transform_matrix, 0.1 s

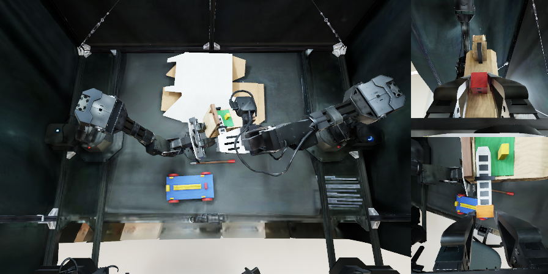R -107 -38 297, 23 36 -90, 21 -92 -32, 26. L -26 -26 179, 22 -93 29, 97 22 -1, 22. Camera -315 26 1022, 30 0 -95, 0 -100 0
right matrix: 0.949 0.211 0.235 -0.107 0.116 -0.925 0.363 -0.038 0.294 -0.317 -0.902 0.297; gripper: 0.026
left matrix: 0.058 0.975 0.216 -0.026 -0.280 0.223 -0.934 -0.026 -0.958 -0.006 0.286 0.179; gripper: 0.022

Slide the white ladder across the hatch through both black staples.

right matrix: 0.948 0.207 0.242 -0.095 0.108 -0.924 0.368 -0.035 0.299 -0.322 -0.898 0.298; gripper: 0.000
left matrix: 0.058 0.977 0.207 -0.029 -0.280 0.215 -0.936 -0.026 -0.958 -0.003 0.286 0.179; gripper: 0.000
